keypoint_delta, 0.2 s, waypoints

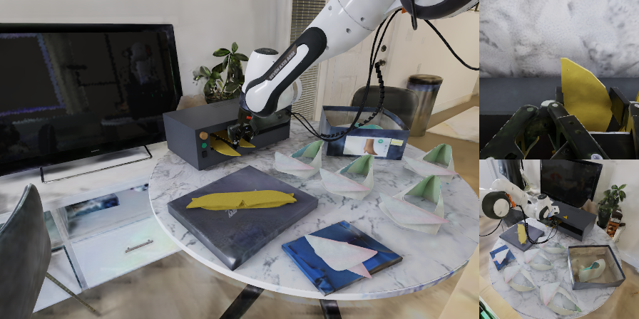R 1 376 872, -21 94 28, -79 0 -61, 51. Camera 445, -1 45 89, 100 2 0

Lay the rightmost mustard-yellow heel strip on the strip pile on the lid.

R514478482469500474532500523
